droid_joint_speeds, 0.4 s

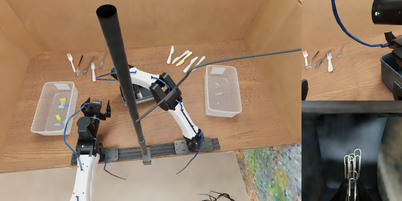R joints 46 129 106 -63 1 36, 326 65 56, 4 2 -100, 17 -99 -1, 9. L joints -4 1 2 -6 4 12, 242 219 182, 98 -14 -12, -17 -97 -19, 93. Camera -188 -23 965, 46 -2 -89, -9 -100 -2

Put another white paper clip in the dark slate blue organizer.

[0.00, 0.00, 0.00, 0.00, 0.00, 0.00, 0.95, 0.00, 0.00, 0.00, 0.00, 0.00, 0.00, 0.00]
